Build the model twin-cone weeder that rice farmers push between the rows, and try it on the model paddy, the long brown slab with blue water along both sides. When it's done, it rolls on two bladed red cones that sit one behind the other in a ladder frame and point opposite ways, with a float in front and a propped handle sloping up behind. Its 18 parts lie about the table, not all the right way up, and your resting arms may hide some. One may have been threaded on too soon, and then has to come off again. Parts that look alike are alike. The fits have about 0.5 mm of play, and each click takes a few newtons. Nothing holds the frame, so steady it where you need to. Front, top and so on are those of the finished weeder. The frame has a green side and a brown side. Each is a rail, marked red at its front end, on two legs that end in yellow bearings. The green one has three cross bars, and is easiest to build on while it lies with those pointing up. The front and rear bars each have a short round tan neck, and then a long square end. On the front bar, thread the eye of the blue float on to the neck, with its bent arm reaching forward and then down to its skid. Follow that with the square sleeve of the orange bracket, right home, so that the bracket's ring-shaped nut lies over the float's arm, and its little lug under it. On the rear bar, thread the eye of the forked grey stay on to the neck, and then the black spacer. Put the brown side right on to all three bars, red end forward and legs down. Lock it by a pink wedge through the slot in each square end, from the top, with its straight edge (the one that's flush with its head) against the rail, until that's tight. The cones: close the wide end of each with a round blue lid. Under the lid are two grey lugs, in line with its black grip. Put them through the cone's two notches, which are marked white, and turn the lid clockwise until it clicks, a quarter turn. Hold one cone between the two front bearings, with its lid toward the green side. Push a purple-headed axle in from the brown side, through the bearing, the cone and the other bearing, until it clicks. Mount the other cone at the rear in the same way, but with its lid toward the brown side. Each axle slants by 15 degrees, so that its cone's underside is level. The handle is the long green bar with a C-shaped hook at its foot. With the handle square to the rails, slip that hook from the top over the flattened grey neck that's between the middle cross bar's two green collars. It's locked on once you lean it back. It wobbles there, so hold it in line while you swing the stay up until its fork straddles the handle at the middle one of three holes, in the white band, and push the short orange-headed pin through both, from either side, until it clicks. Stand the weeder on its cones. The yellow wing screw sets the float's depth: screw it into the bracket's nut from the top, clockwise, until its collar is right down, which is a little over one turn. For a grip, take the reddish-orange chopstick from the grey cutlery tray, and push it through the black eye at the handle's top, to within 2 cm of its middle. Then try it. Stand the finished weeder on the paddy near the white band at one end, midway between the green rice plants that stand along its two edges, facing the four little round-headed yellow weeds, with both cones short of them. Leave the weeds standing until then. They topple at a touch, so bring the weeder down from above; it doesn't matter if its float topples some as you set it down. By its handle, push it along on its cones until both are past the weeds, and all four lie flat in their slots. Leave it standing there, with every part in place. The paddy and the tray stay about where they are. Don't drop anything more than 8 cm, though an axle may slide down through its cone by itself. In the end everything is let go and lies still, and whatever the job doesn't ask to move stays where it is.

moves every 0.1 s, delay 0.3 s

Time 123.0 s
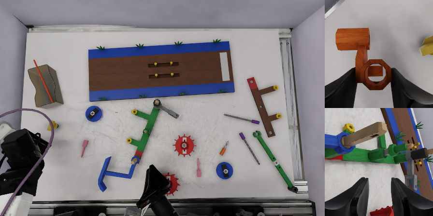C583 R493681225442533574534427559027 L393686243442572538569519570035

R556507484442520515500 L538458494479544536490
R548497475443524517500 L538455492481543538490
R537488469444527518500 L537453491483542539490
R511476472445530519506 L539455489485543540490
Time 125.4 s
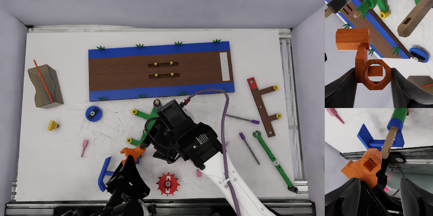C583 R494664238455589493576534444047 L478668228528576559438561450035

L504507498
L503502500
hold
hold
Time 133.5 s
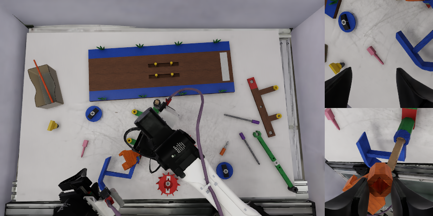C583 R485666237462592504586537466026 L455650220531575558555536425048

R498510500537468475490 L516506487483498465500
R495513499534472479490 L521515492487509466500
R493510498530476484490 L525520496493518468500
R495504499524482491490 L524516500501522467500
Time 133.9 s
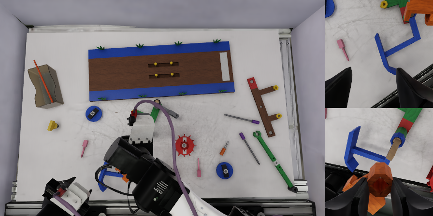C583 R481660232472593525596526510026 L451646217540570559582502442048

R497496500519488497490 L522509502508523466500
R501492503514493500490 L517501502516521465500
R504493503510497501490 L512496501521520466500
R504492503508498501490 L506497501521514471500
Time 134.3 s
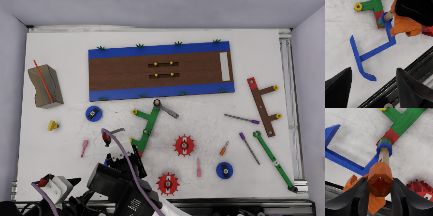C583 R478671227481590538592503539026 L451653216562559553577470443048

R504490502506499501490 L500498502519510476500
R503486502506499502490 L503497500515509484500
R502484501506499502490 L506495498511509489500
R503484501506499502490 L508495497508510493500
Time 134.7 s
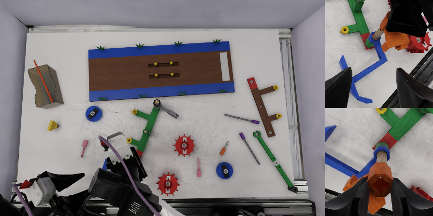C583 R479673227481589541591500541026 L450655218575533557566461436048

R503484501506499502490 L508497496506508494500
R503486501505499502490 L506500497504507495500
R503490502504500501490 L506502497502506495500
R502497502 L505502497501505496500
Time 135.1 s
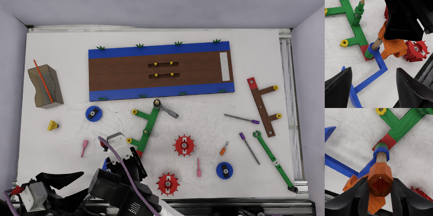C583 R479672227480588543591500542026 L450654218578525557563463431048

R500504501 L504501498501504497500
R500506500 L502500499501503498500
R499506499
R499506499
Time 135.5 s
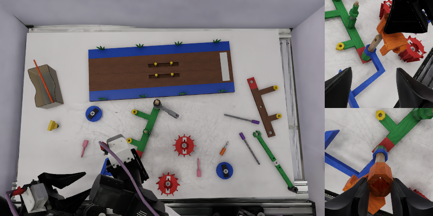C583 R479668228478586547591501542026 L451654217581522555559463428048

R499506499
R500505500
R500505500
R500505500
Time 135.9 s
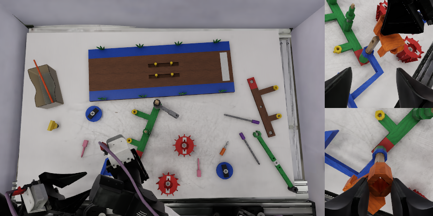C583 R479668228478585547591501542026 L452654217582520553556463426048

R500505500
R500505500
R500505500
R500505500
R500503500
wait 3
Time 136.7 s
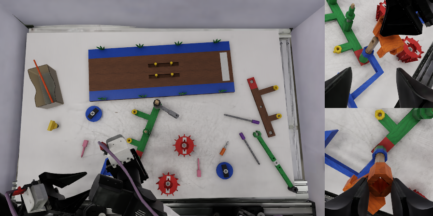C583 R479669228479586547591500542026 L452654217582520553556463426048

hold
R500502498
R500505497
R500505497
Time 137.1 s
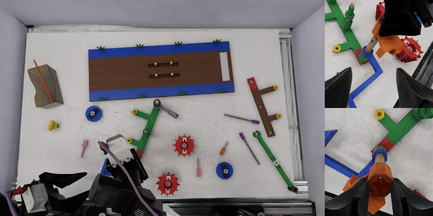C583 R479669228479586546591500542026 L452654217582520553556462427048

R499502498
R496497499501500503490
R495495500501500504490
R495495499501500503490
R496494499501500503490
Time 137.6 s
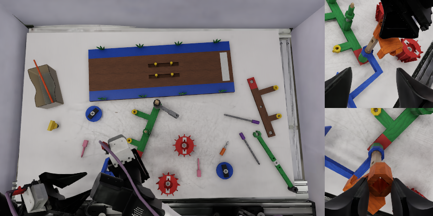C583 R480672227481587545591498542026 L452654217582520553556462427048

R496494499501500503490
R497495499
R498495500
R500496500
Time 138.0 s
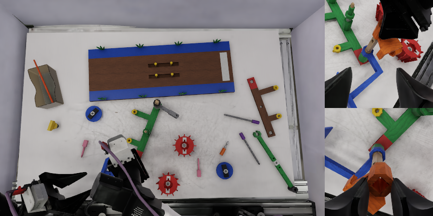C583 R480672227480587546591498542026 L452654217582520553557462427048

R501495500
R501495499
R501495499
R501495499
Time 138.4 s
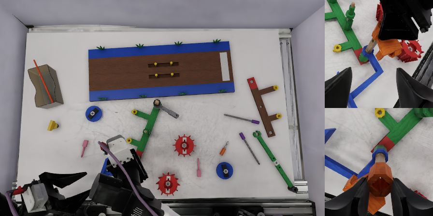C583 R479672227480586546591499542026 L451654217582521553557462427048

R501496499
R501496499
R501497500
hold
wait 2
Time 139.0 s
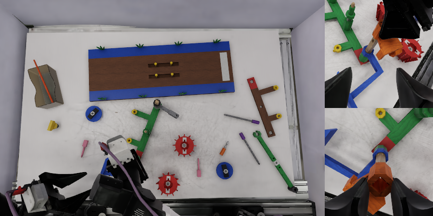C583 R479670227478586546591500542026 L451654217582521553557463427048

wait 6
R499504500
R498507501500499500490
R498507501
R498510501
R497509501
R497507502
R497506502
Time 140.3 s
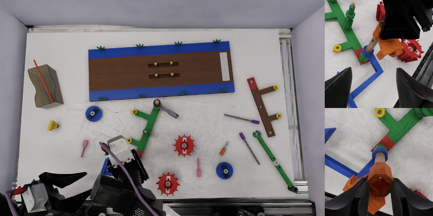C583 R479672227479586546591500542026 L451654217582521553557463427048

R497505502
R497505502
R498506501501500502509
R498506502
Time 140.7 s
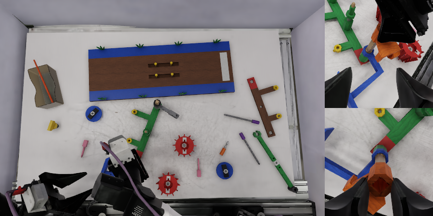C583 R479675227479586546591500542026 L451654217582521553557463427048

R498505501
R497504502
R497503502
R498504501
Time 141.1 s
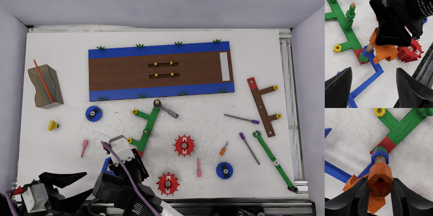C583 R479678227480587546591499542026 L451654217582521553557463427048

R498504501
R498503502
R498503502
R498503502
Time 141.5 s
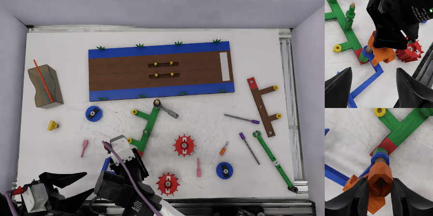C583 R479681227480587546591499542026 L451654217582521553557463427048

R498504501
R498503501
R498504502
R499504502
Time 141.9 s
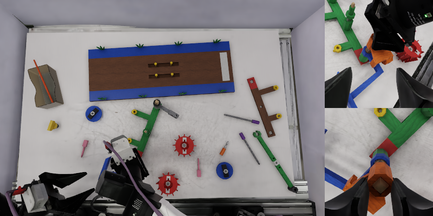C583 R479683227480587546591499542026 L451654217582521553557463427048

R498504502
R498504501
R498504502
R498504502
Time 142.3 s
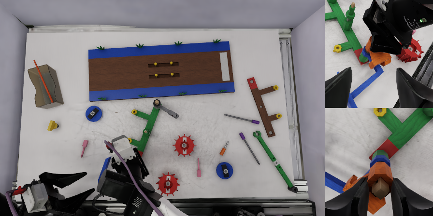C583 R479686227480587546591499542026 L451654217582521553557463427048

R499504501
R500504501501500501500
R500506501
R500506501
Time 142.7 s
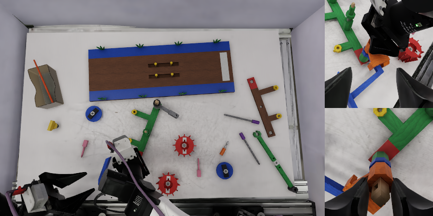C583 R479688227479587546591499542026 L451654217582521553557463427048

R500505501
R500505501
R500505501
R500505501
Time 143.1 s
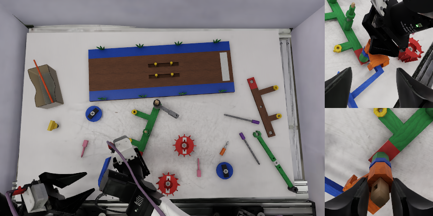C583 R479688227479586546591500542026 L451654217582521553557463427048

R500505501
R500500500
hold
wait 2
R500500500500500500514
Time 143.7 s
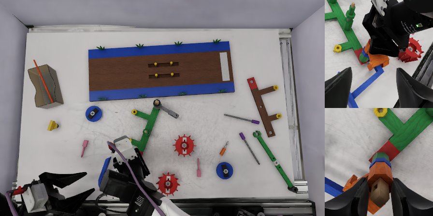C583 R479688227478586546591500542026 L451654217582521553557463427048

R500500500500500500514
R500500500500500500511
hold
hold
hold
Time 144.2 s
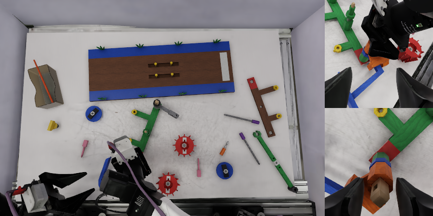C583 R479688227478586546591500542039 L451654217582521553557463427048

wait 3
R511491484499500497500
R523482468498500495500
R540468464496495488500
R553452467496491482500
R562438482495488479500
R566430491494484477500
R561435502495488481506
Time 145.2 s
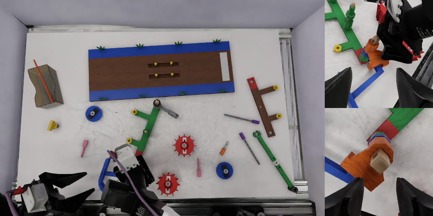C583 R486684218483589542588495546039 L451654217582521553557463427048

R558442510495494486506
R553465527497507491505
R549483540498518493500
R545503558501529497500
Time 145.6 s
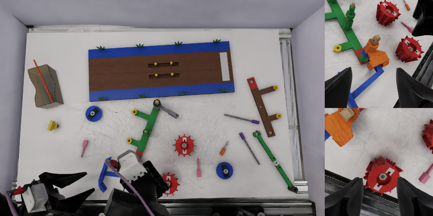C583 R498664219491591540582484555044 L451654217582521553557463427048

R539513571504536501500
R539524577506539502500
R539529579507540502500
R545529576508540502500
